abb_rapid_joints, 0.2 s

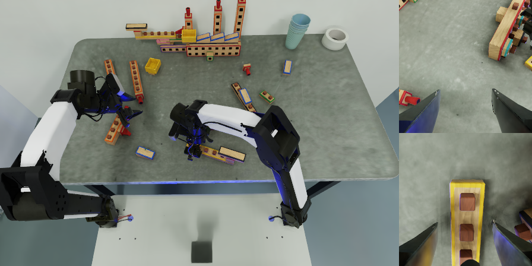R joints 52 119 89 -59 1 -18, 248 4 20, 0 -1 -100, 94 -34 0, 54. L joints 2 78 63 -43 37 56, 334 212 179, 43 -59 -69, -86 -49 -12, 53. Camera -125 -9 823, 48 1 -88, -1 -100 -1
T_ROB_R: MoveAbsJ [52.4,119.1,89.4,-59.3,1.1,-18.3], vmax, fine, tool0;
T_ROB_R: g_MoveTo 53.8;
T_ROB_L: MoveAbsJ [2.1,77.6,62.9,-43.2,37.2,55.7], vmax, fine, tool0;
T_ROB_L: g_MoveTo 53.3;

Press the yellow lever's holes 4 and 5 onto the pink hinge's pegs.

T_ROB_R: MoveAbsJ [52.2,119.8,88.9,-58.2,1.0,-18.4], vmax, fine, tool0;
T_ROB_R: g_MoveTo 54.2;
T_ROB_L: g_MoveTo 53.6;
